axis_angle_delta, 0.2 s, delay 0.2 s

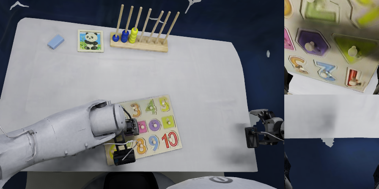R 291 -423 100, 29 4 -96, 95 13 29, 118. L 304 95 20, 3 -29 -96, -12 95 -29, 120. Camera 147 196 850, 34 -22 -92, -7 -98 21

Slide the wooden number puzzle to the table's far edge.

right position: 0.0 0.0 0.0; gripper: 11.7
left position: 0.8 -5.2 0.1; rotation: -0.38 -0.01 0.93 0.6
